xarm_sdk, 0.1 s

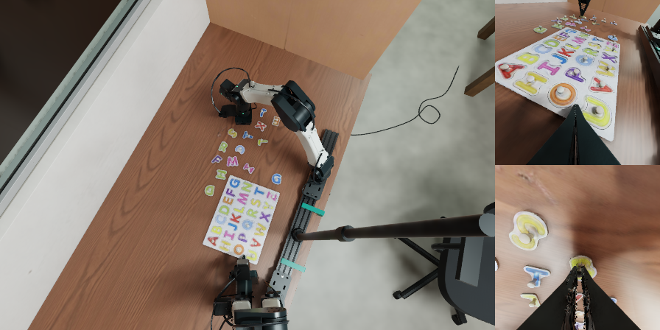R 386 -371 19, 1 0 -100, 37 -93 1, 8. L 155 165 19, 34 -81 -47, -89 -44 13, 0. Camera 166 119 1115, 11 -27 -96, -92 -39 0
right.set_servo_cartesian([386.1, -371.1, 19.4, 179.5, -0.6, 21.6])
right.set_gripper_position(72)
left.set_servo_cartesian([154.7, 164.8, 18.9, 164.6, -60.6, -50.1])
left.set_gripper_position(0)

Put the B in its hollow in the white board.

right.set_servo_cartesian([387.8, -371.6, 37.0, 178.3, -2.4, 21.1])
right.set_gripper_position(0)
left.set_servo_cartesian([148.0, 174.0, 1.2, 166.4, -53.5, -52.0])
